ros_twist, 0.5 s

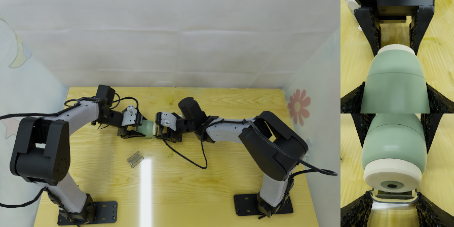R 286 52 22, 8 82 -57, 99 -11 -2, 54. L 293 112 48, -11 -82 -57, -99 14 0, 63. Camera 7 22 807, 41 -2 -91, -5 -100 0

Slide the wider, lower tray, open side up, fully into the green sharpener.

right_twist: {linear: {x: -0.001, y: 0.001, z: -0.001}, angular: {x: 0.01, y: -0.01, z: -0.01}}
right_gripper: {position: 0.067}
left_twist: {linear: {x: 0.000, y: 0.000, z: 0.000}, angular: {x: 0.00, y: 0.00, z: 0.00}}
left_gripper: {position: 0.022}
